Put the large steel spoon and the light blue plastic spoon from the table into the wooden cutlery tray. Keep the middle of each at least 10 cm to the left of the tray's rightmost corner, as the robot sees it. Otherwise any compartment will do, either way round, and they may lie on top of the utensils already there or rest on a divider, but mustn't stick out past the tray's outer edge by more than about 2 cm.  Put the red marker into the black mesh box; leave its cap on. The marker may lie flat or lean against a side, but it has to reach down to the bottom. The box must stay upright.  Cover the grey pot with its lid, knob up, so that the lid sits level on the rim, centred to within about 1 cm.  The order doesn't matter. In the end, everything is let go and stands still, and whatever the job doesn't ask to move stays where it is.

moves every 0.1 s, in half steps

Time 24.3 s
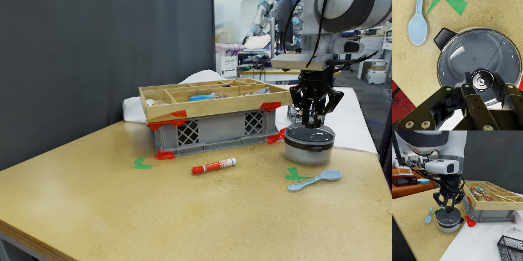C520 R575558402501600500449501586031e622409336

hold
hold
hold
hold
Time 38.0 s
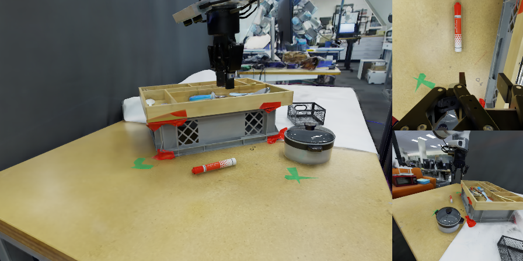C520 R516532398503600499465502594046e603420333

R446626411504496504500
R457638446504498504500
R465644473
R472624498
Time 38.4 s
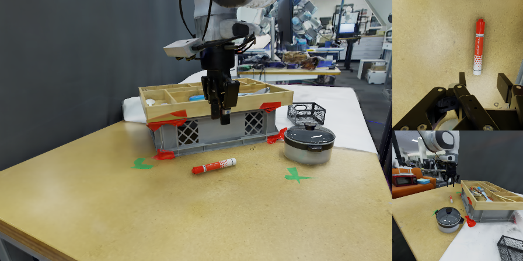C520 R513550386504600500463502593046e598424330

R473602511503500506500
R474564514502502507500
R471534514500502508500
R469514512499502510500
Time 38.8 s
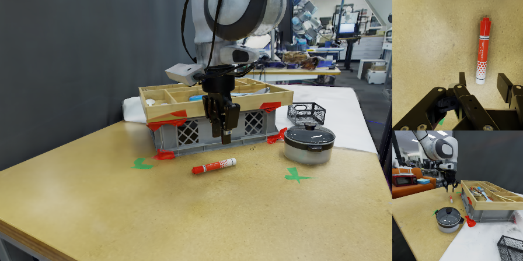C520 R513559386505600501462501593046e594428331

R469508512499502510500
R471508511497502509500
R472508512499502507500
R475508512499500507500
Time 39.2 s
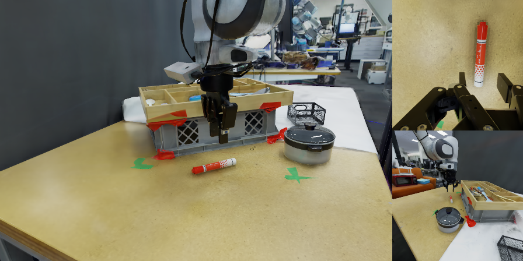C520 R511559386502600501464500593046e594428332

R482510510
R490510507
R496508504
hold
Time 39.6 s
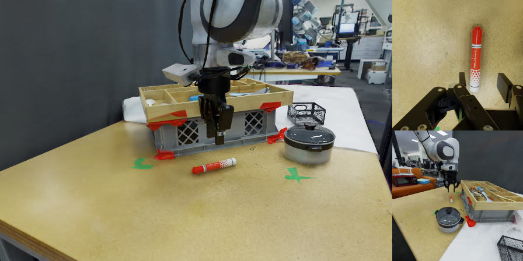C520 R510560387501600500464500593046e593430333

hold
R500496497
R501496499
R503496497
R504498498
R504498498
R504498498
R504498498
R504498498
R504498498
R504498498
R504498498
R504498498
R504498498
R504516498
R503534500
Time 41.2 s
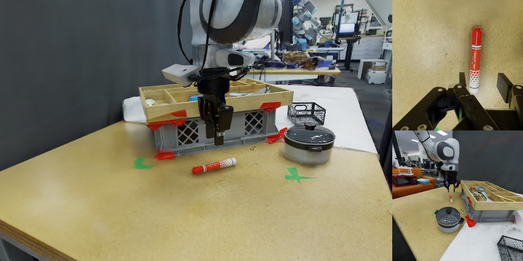C520 R510561387501600500463500593046e592431333

R501562501
R497588503
R493602504
R492604506
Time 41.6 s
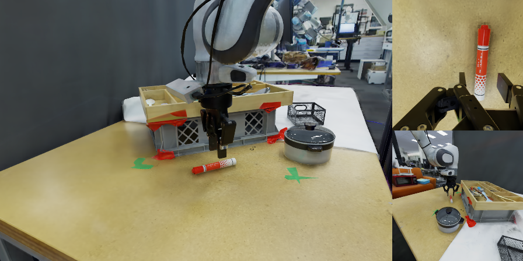C520 R511571387501600500463501593046e590434334

R487576507
R483544509
R479520511
R478508509
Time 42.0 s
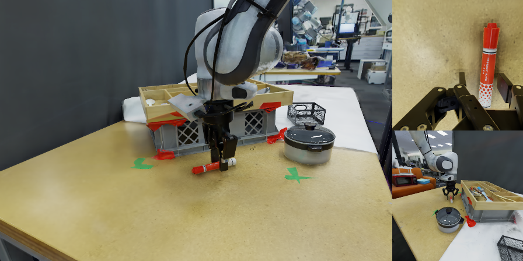C520 R512577387502600500463500593046e587439335

R479506508
R483508506
R487514505
R492516503
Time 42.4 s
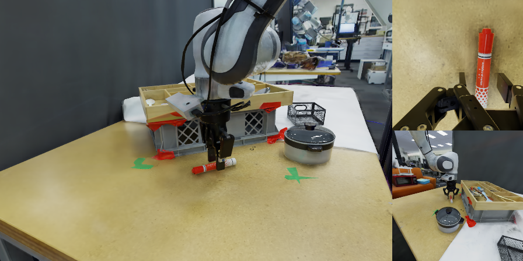C520 R510577387501600500463500593046e587439335

R494516503500500500460
R496514502500500500460
R496510502500500500460
R497506500500500500467
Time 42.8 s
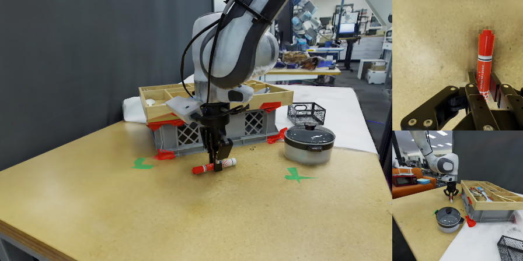C520 R510579387501600500463500593019e586441336

R497504500500500500477
R499504501500500500484
R499502501500500500484
R500502500500500500484
R500504500
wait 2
R500476500
R500448500499498501490
R500400500499496504490
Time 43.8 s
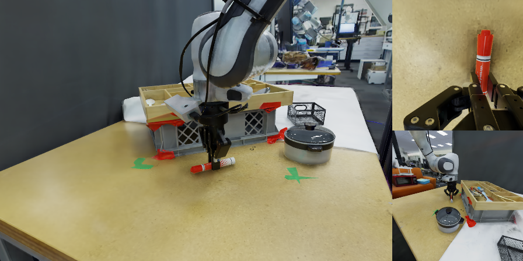C520 R508578388500600501463499593016e587440336

R507356498497494506490
R527320503495492506490
R550302508493490504490
R584310524492488506490
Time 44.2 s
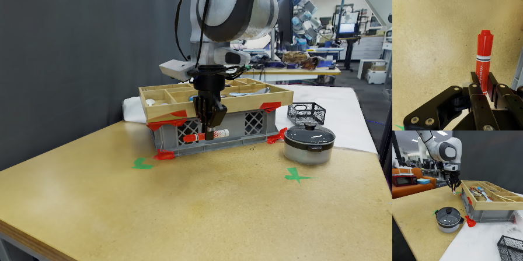C520 R506556392494600500459498591016e594430335

R610324538492488506490
R633356554490486507490
R648384565489486506490
R656412570487486507490
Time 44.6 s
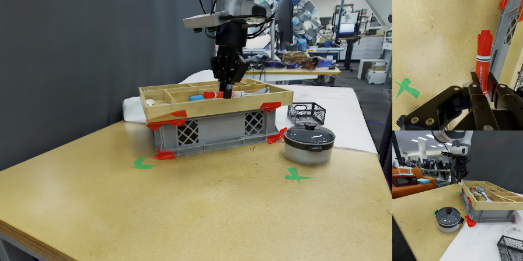C520 R520535405488599497452497588016e608418337

R658432575489486509490
R655444577488484510490
R651448576488484510490
R648454576488484510490
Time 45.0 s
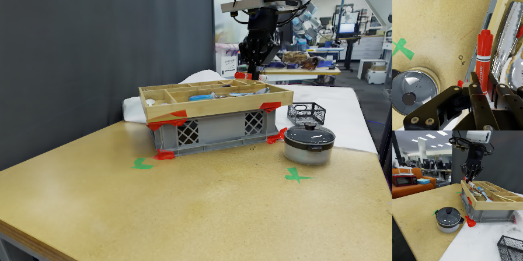C520 R541528423483598491446498584016e618414342

R644458578488484510490
R641472581488484510490
R634484585488484510490
R629508591486484509490
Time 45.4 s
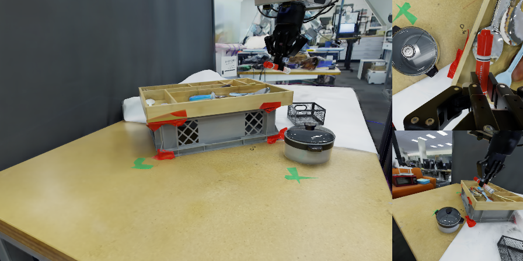C520 R563525438477596486440497580016e625414348

R622532595486484509490
R615562597486486506490
R608582596487486505490
R602598593489488503490
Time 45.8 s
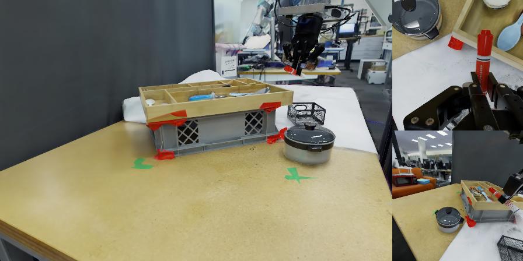C520 R582533453473594480434497575016e628421360

R596606591489490503490
R585598582490492502490
R574588576492494500490
R554564559493496499490
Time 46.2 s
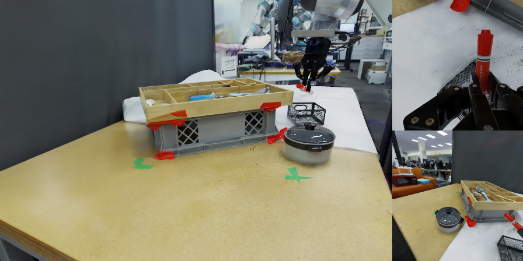C520 R597549465472593477432498573016e629434373

R537546546
R516520526
R505502513
R499490501
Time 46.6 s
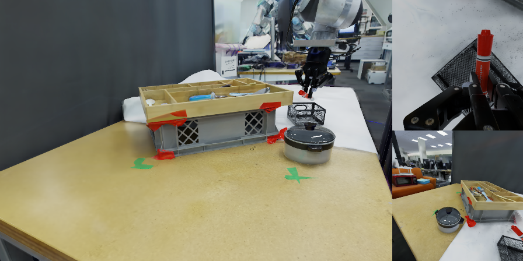C520 R600555470472593476431498573016e631442378

R498486496
R501486493
R503488491
R504490493
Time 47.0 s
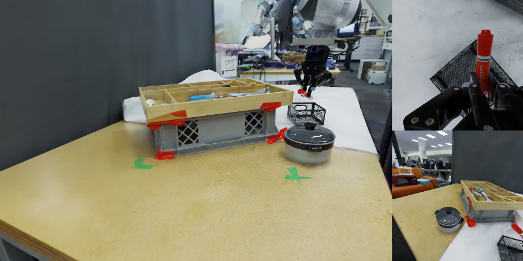C520 R599554470472593475431499572016e631442378

R505494494
R507496496
R506498497
R504498498
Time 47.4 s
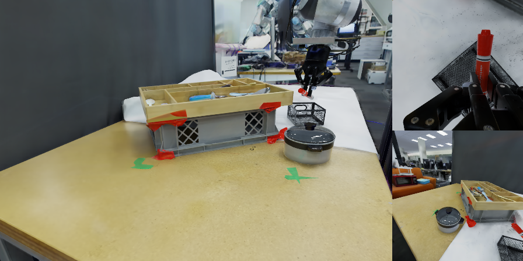C520 R600553470472592474431499572016e631442378

hold
hold
hold
hold
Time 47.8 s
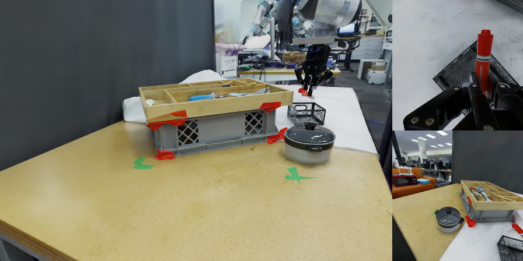C520 R600553470473593474431500573016e631442378

hold
hold
hold
hold
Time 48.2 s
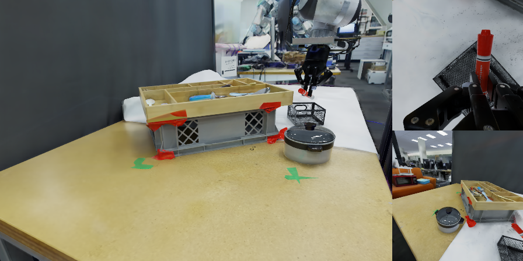C520 R600553470473593474431501573016e630442378

hold
R502516507
R503532514
R505550518
R508564521
R508572521
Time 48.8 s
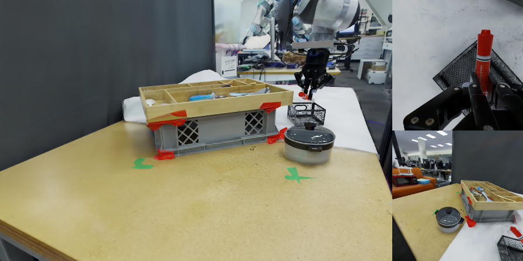C520 R601558470474593473431502573016e630445379

R508576524
R505574521504500504490
R502572516506500505490
R496558516506500505490
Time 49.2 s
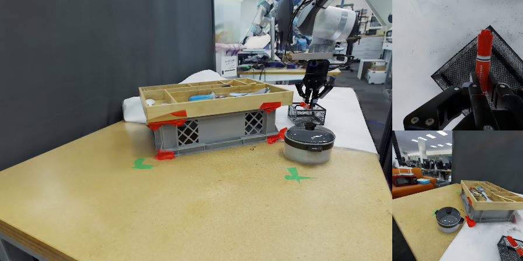C520 R603567469476593472432505573016e630450382

R493542516507500507490
R491530519507500507490
R491524519506498508490
R489522517506498508516
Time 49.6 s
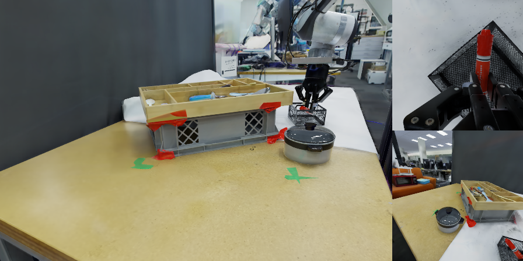C520 R603569469477593472432505573016e630451382

R489520517506498508516
R491520516506498508516
R492518517506498508509
R492518517506500508500
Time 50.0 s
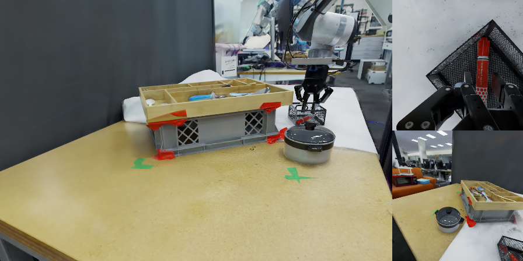C520 R603570470476593473432504573032e630452382

R492516514506500508500
R495512511504500507500
R497506506
hold
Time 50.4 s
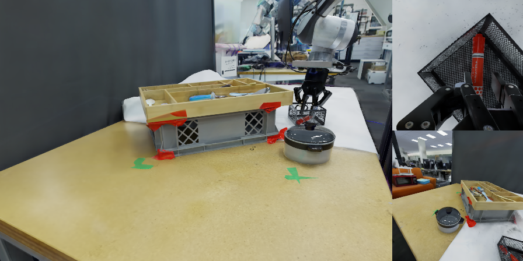C520 R602572472473593475431500573032e631453383

R497496500
R497496500
R499496499
hold
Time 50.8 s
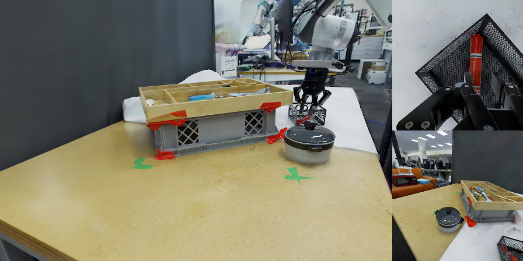C520 R602572472473593475431499573032e631453383

R501498496
R501498496
R501498496
R501498496
R501498496
R501498496
R501498496
R501498496
R501498496
R501498496
R501498496
R501498496
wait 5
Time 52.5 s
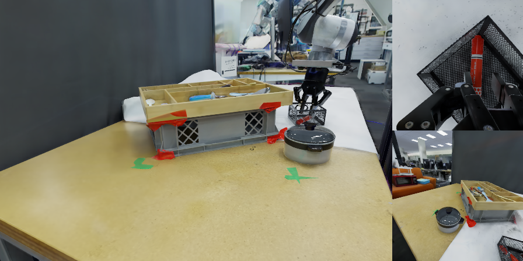C520 R602572471473593475431500573032e631453383

hold
R503480497503500494500
R504458496505500491500
R505420491514500483500
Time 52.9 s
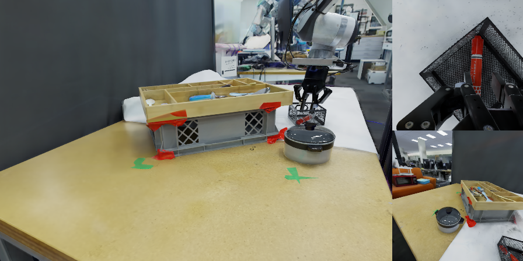C520 R602569472474594476431499573032e629449381

R508390483522500474500
R511362474529502467500
R510346463534502461500
R511354459530502465540
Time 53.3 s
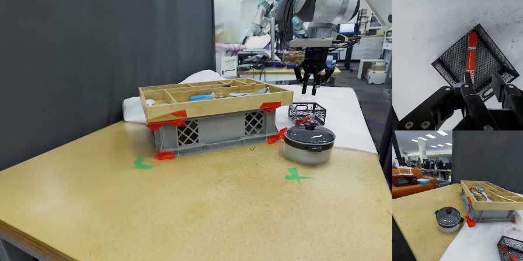C520 R603550472490599491431499573033e625434370

R511368456525502471540
R514400461515502481540
R519428474508502488540
R518460487504500493535
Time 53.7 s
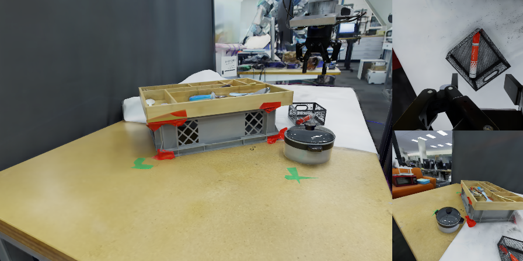C520 R603533466498600499431499573068e624421358

R516484498503500494525
R509496503503500494516
R504502507503500494506
R502500510503500494500
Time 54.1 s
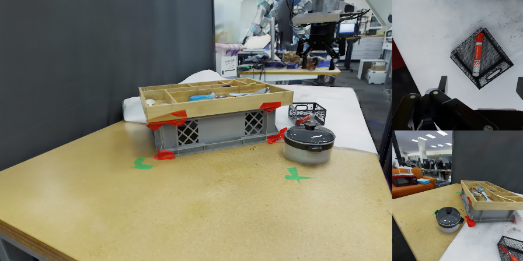C520 R605532465499600499432500573088e625420357

R502498510503500494500
R499498510
R497498509
R497498509
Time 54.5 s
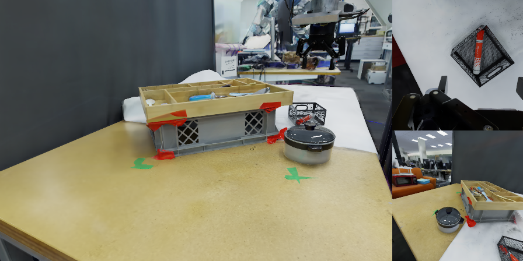C520 R605532465501600500432500573088e625420357

R499498507
R499498507
R499500504
R499502504
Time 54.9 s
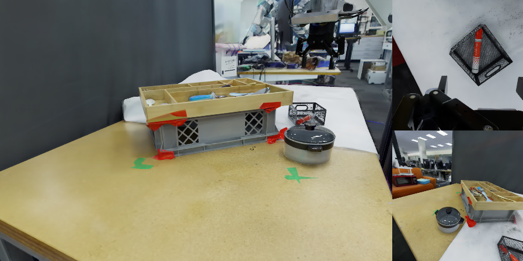C520 R605532466501600501432500573088e625420357

R500504503
R501504501
R501504501
R501504501
R501504501
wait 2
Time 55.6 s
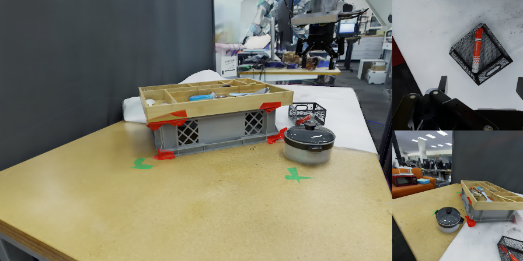C520 R605532466501600501432500573088e624420357

hold
hold
hold
hold
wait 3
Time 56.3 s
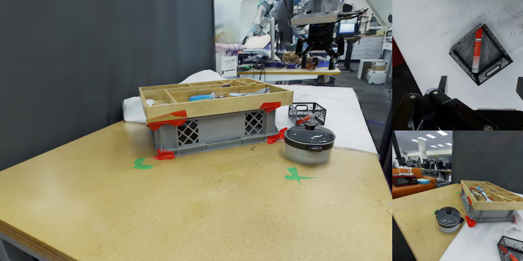C520 R605532466501600500432500573088e624420357

hold
hold
hold
hold
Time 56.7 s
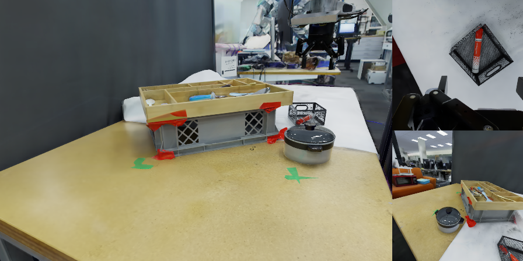C520 R605532466501600500432500573088e624420357

hold
hold
hold
hold
